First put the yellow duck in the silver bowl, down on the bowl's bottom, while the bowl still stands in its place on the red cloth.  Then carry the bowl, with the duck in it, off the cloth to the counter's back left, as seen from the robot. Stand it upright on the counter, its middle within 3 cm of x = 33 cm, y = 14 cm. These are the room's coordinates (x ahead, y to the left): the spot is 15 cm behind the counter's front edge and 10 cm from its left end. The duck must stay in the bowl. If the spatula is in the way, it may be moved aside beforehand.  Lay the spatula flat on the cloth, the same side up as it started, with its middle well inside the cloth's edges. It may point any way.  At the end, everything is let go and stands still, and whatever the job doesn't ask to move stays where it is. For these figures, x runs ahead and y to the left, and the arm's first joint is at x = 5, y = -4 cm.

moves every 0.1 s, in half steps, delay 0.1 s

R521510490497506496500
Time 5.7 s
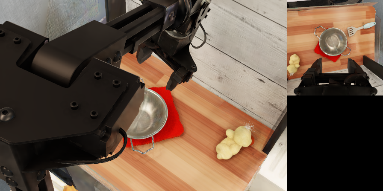C559 R505623335480598503431484570052

R537518482495512495500
R555524475495518493500
R560532470495520493500
R554530469493520495500
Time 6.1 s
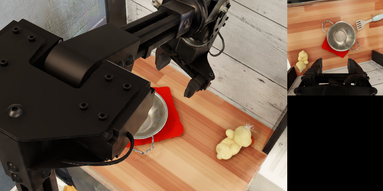C559 R517627330488599503437490577052

R552532469493520495500
R554534471495520495500
R552532469495520495500
R548532472495520495500
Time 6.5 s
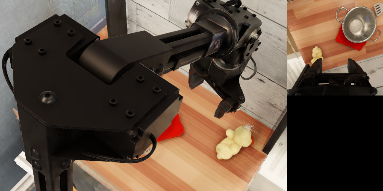C559 R527632326493600502445495583052

R540532475495518497500
R531530481496514499500
R526524485498512498500
R518518489498510498500
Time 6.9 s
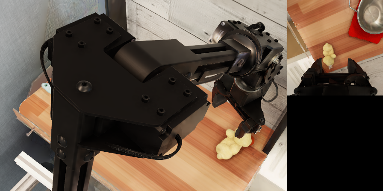C559 R534638322496600500452498588052

R511518494498508498500
R506520497500506498500
R504518497500506500500
R502516498498508500500
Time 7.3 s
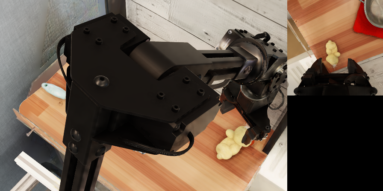C559 R537640321499600501455499589052

R501518496498508500500
R501518496
R499514496498504500500
R497510496
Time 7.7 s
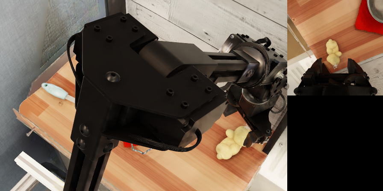C559 R538643321501600501457500590052

R495506497
R493506497
R493506497
R493506497
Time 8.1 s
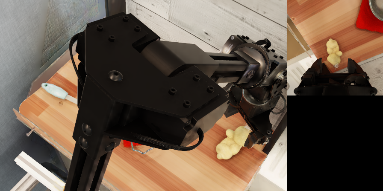C559 R538643321501600501458500591052

R495504497
hold
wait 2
R498518502
R498530502
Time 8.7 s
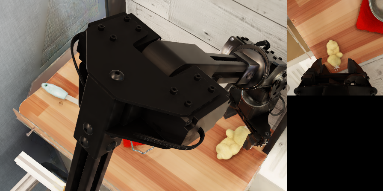C559 R538644321501600500458500591052

R496532501
R496520503
R499516504
R499516504
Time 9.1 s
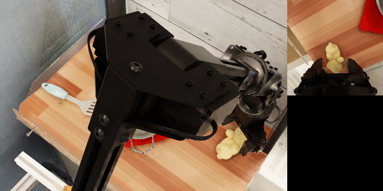C559 R538649320501600500459501591052

R497516505
R498514502
R499514504
R497516505
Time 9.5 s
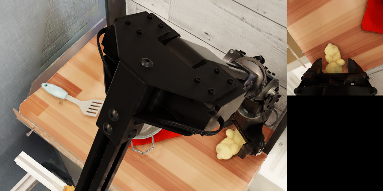C559 R538652320501600499459501591052

R498510502
R498504502500500500494
R499500504500500500494
R499500504502500500488
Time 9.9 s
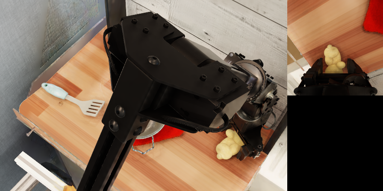C559 R538654320500600499459501591047

R499500504502500500488
R499498504502500500488
R498500502500500500488
R500500502500500500488
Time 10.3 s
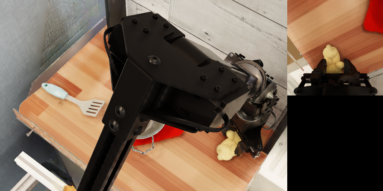C559 R538654320500600499459501591032

R498500502500500500488
R498500502500500500488
R500500502500500500494
R498500500500500500494
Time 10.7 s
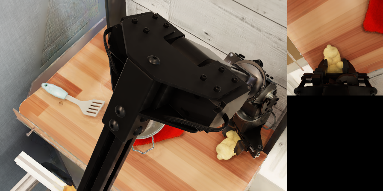C559 R538654321500600499459501591030

R500500500500500500494
R500500500500500500504
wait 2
R498476500500498500500
R498452502500494500500
R473450511502490500500
R448456517504488497500
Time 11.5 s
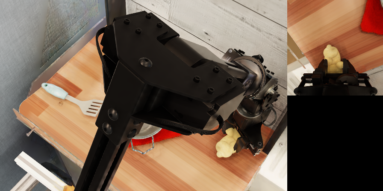C559 R536649321501600500458500591030

R444468516500486498500
R442474516500486500500
R434478517502488500500
R436478515500488500500
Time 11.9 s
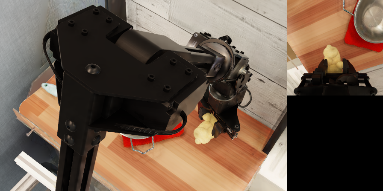C559 R524645325501600500450500587030

R434478519500484500500
R432478518500486500500
R436478515502486498500
R440484514502486500500
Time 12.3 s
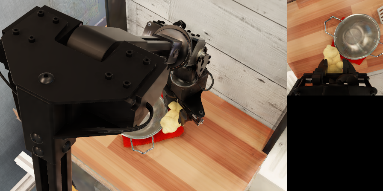C559 R511641329501600501443500582030

R447488513500490500500
R455490510500492500500
R463492506500492500500
R472492505500492500500
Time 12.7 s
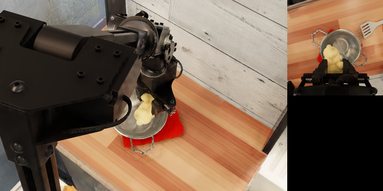C559 R502640331501600501439500579030

R482500503
R490506500
R494510499
R494512499
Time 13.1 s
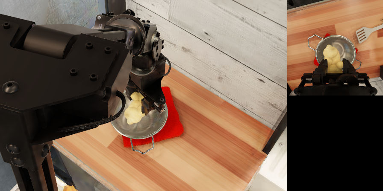C559 R499641331501600500437500577030

R494514499
R492516499498498500500
R494510499
R498504498
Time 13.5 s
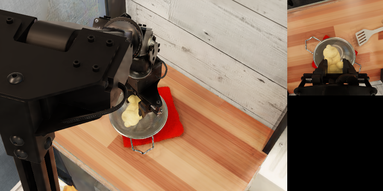C559 R498643332501600499436501577030

hold
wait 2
R500514500
R500522500
R500524498
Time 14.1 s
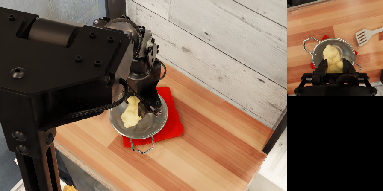C559 R498645332501600500436501577030

R498516498
R498514500
R498514500
R498516500
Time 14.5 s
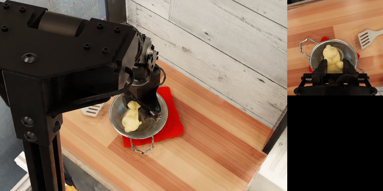C559 R498649332501600500436501577030

R498516500
R498516498
R498510498
R498504498
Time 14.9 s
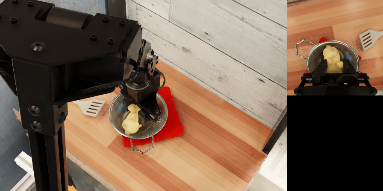C559 R498651332501600500436501577030

hold
hold
hold
R498496498500500500517
R500492498500500500517
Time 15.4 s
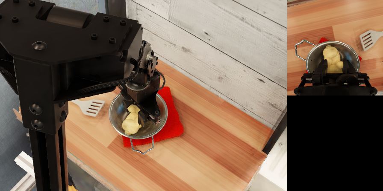C559 R498651332501600499436501577035

R500494500500500500510
R500496502
R500496502
hold
R500496502
hold
R500472502502504500500
R500444502502508500500
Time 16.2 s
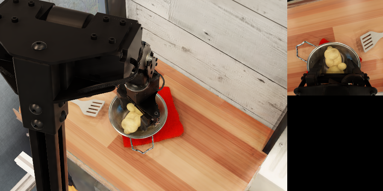C559 R498648331501600499438501578045

R493434507502522500500
R486438513504534499500
R465464522504534497489
R448488529504534497489
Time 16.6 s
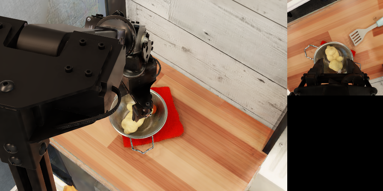C559 R494640332500600500458500591041

R440506528500532500493
R440510528500532500500
R440516526500534500500
R438516527500534500500
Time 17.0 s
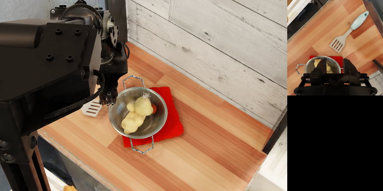C559 R482641337501600500485500599035

R438518527500532500500
R442516526500532500500
R462512517498518500500
R468510516500514500500
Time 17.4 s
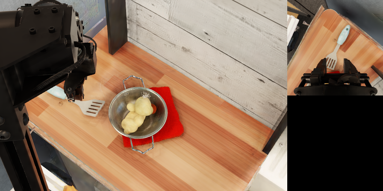C559 R472643341501600499506501600035

R466512518500522500500
R466512518500518500500
R474508515500512500500
R482510511500512500500
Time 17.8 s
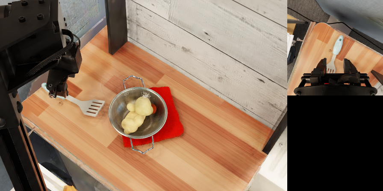C559 R466645343501600500520500598035

R486514511500512500500
R487514508500510500500
R487512508500510502500
R488512510502508502500
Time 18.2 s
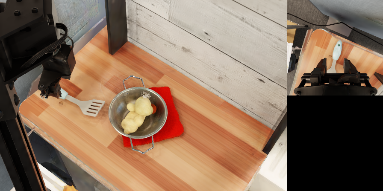C559 R464647344501600499529501596035

R488512512502508500500
R489510510500508500500
R495506507
R499502506
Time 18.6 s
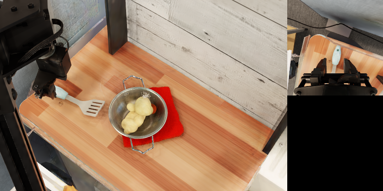C559 R462649344501600498532501595035

R499502506
R499502506
R499502506
R501502504
hold
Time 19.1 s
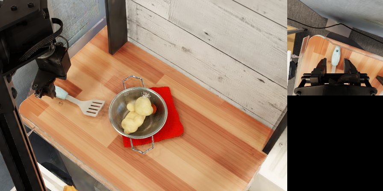C559 R462649345501600499532501595035

hold
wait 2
R500510500
R500518500
R500518498
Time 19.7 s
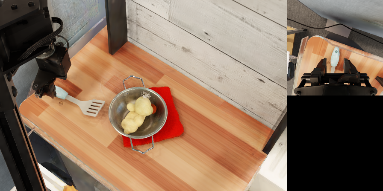C559 R462650345501600499532500595035

R500512498
R500512498
R500514498
R500516498
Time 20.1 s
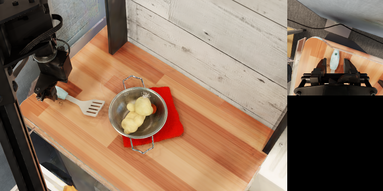C559 R462653345501600499533500594035

R499516496
R499508496500500500494
R499504496500500500494
R499502496500500500488
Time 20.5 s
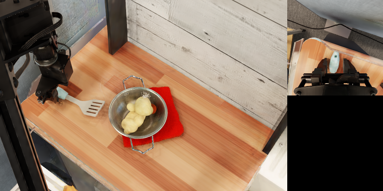C559 R462655346501600500533500594027

R499500496500500500488
R499500496498500500488
R500500498498500500489
R500500498500500500492
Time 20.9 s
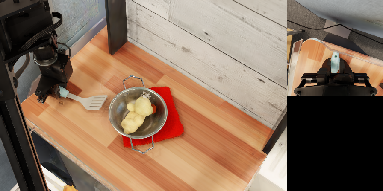C559 R462655346501600500533499594017

R499502496500500500493
R500500498500500500494
R500500498500500500504
hold
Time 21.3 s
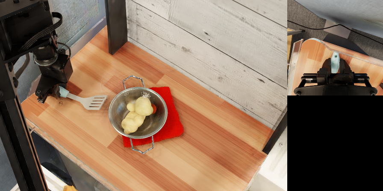C559 R462655346501600500533499594017

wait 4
R502474500
R502446500
R526434487
R553434475
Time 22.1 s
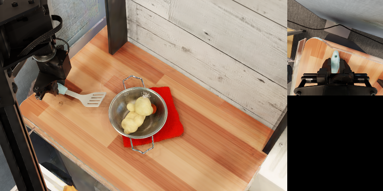C559 R463646344500600501534499594017

R567456464
R573474465
R571484464
R571484466
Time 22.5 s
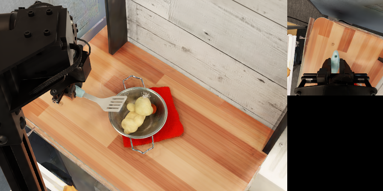C559 R476642336499600499535501594017

R573484465
R573484465
R573484463
R573484463
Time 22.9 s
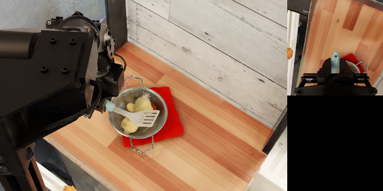C559 R487640329499600499534501594017

R573484461
R573486461
R572486459
R570486460
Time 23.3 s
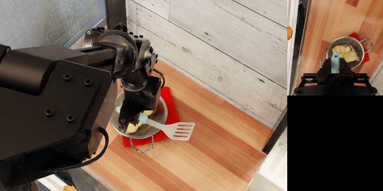C559 R500638323499600501534499594017

R570496460
R572506457
R564510459
R540532471
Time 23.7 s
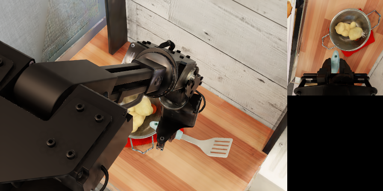C559 R513638315500600502535498594017

R520550485
R508552487494498501500
R506542489
R505530491
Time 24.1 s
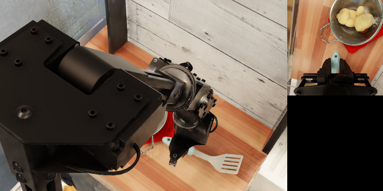C559 R514647314500600501536499593017

R505526491
R505522493
R505520495
R505518495
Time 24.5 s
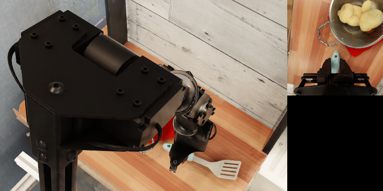C559 R515651314500600501536499593017

R503516493
R503516493
R503516495
R503510493
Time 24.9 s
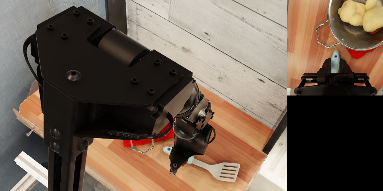C559 R515654314500600500535500594017

R503504495
R503502495
R503502495
R503502495
R503502495
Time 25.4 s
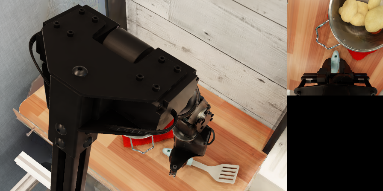C559 R515654314500600500535500594017

R504502497
hold
hold
hold
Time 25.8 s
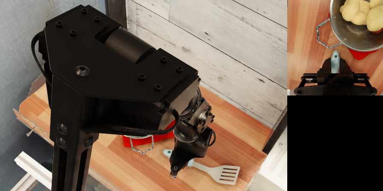C559 R515655313500600500535500594017

R500496500500500500518
R500492500500500500518
R500492500500500500511
R500494500
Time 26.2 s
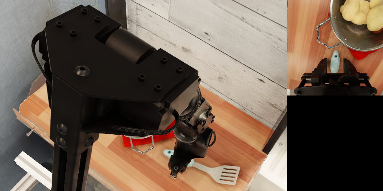C559 R515655313500600500535500594033

R502496500
R502496502
hold
R500496502
R500496502
hold
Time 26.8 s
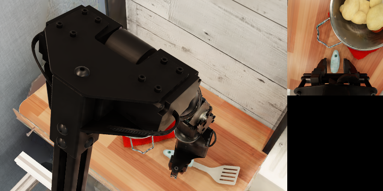C559 R515654313500600500535500594033

hold
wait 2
R500484500502492502500
R500468500503486504500
R500468500505480505500
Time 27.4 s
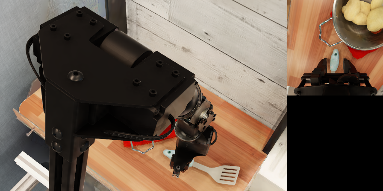C559 R515651313500600501528499596033

R501476504510472509500
R501480504510470509500
R501480506512470508500
R498482511512470508500
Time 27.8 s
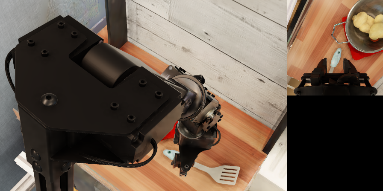C559 R514647313493600505503495600033

R498484512511470506500
R497484517513468506488
R495486519515470506488
R495488521515470504493
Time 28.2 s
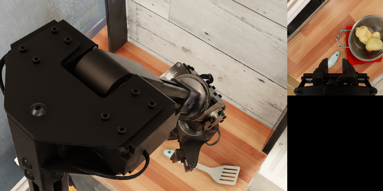C559 R512645315486598510479487597023

R495490519515468504500
R493490521515468506500
R493490521515470506500
R493492521517470503500
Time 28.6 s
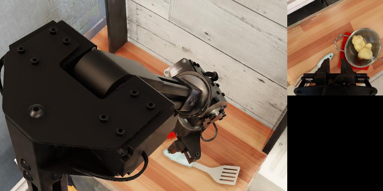C559 R510643318479597515456477587022

R493496519517470503500
R496498513509484503500
R496498513509486503500
R493500517512478502500
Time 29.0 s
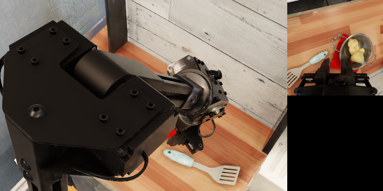C559 R509642321475595521440468573022

R494502515511482502500
R494506511511480504500
R494512511513476504500
R496512511511482502500
